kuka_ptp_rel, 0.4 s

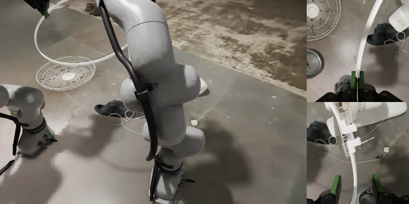R joints 0 -30 25 -83 5 72 8, 295 -167 694, 31 0 -95, 33 -94 11, 50. L joints 9 -50 -14 -102 -10 72 -1, 242 285 667, 32 0 -95, -6 -100 -2, 6. Camera -518 -479 1008, 70 22 -68, 31 -95 0

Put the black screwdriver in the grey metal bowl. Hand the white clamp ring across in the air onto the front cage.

R: PTP_REL {A1 -0.11, A2 1.48, A3 0.49, A4 3.48, A5 -0.54, A6 -2.18, A7 0.50}
R: GRIP(50.0)
L: PTP_REL {A1 0.00, A2 0.03, A3 -0.01, A4 -0.03, A5 0.05, A6 0.17, A7 0.13}
L: GRIP(0.4)
